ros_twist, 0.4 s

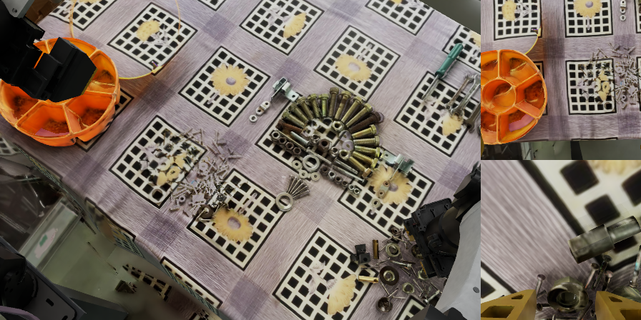R 440 -233 23, -2 0 -100, -58 -81 1, 34. L 269 272 311, 47 0 -88, -2 -100 -1, 94. Camera 154 -91 749, 29 23 -93, 61 -79 0

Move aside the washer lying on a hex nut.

right_twist: {linear: {x: -0.001, y: 0.000, z: 0.000}, angular: {x: 0.00, y: 0.00, z: 0.00}}
right_gripper: {position: 0.033}
left_twist: {linear: {x: 0.000, y: 0.000, z: 0.000}, angular: {x: 0.00, y: 0.00, z: 0.00}}
left_gripper: {position: 0.094}
